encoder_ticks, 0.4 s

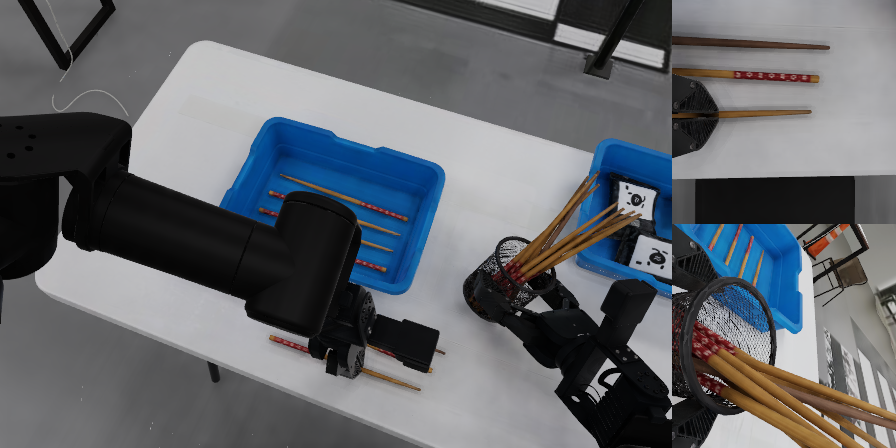R joints -3 -17 11 -106 -29 42 20, 515 -55 94, 64 66 -41, 55 -75 -36, 86. L joints -76 40 -103 -119 52 67 -13, 324 97 20, 0 -17 -99, -100 -4 1, 6. Camera 136 43 835, 42 18 -89, 40 -92 0
2011,1856,2170,843,1716,2521,2274,86,1181,2504,881,696,2642,2811,1901,6

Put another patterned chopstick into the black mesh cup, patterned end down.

2011,1856,2170,843,1716,2521,2274,45,1100,2557,1008,583,2791,2920,1916,0
